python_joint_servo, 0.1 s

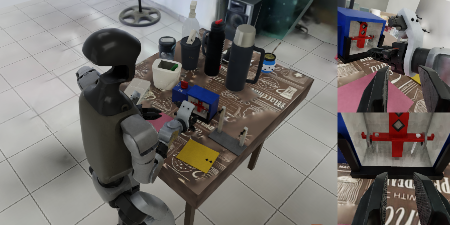R joints -12 5 25 -10 3 32 -13, 330 2 34, 90 27 -35, 29 -96 -1, 24. L joints -28 64 -99 -22 -31 -55 42, 194 50 96, 80 -59 -2, -56 -76 33, 30. Camera -240 -574 864, 43 56 -71, 79 -61 0
right.servo_j([-0.202, 0.080, 0.432, -0.171, 0.052, 0.555, -0.232])
right.gripper.move(0.024)
left.servo_j([-0.491, 1.124, -1.730, -0.386, -0.543, -0.965, 0.739])
left.gripper.move(0.030)

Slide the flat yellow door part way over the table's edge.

right.servo_j([-0.189, 0.072, 0.443, -0.183, 0.046, 0.564, -0.234])
left.gripper.move(0.031)
